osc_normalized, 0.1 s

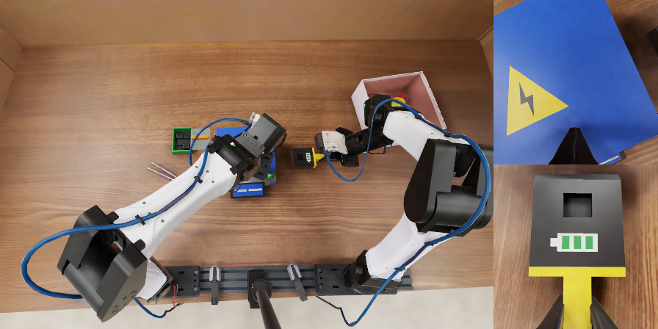R 327 -197 31, -1 58 -81, 100 3 1, 16. L 295 9 113, 35 -14 -93, -39 -92 -1, 0. Camera 63 31 787, 31 -1 -95, -1 -100 0

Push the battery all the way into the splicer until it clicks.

[-0.002, 0.016, 0.001, 0.003, 0.001, 0.011, 0.98, 0.003, 0.003, 0.000, 0.000, 0.000, 0.000, 1.00]
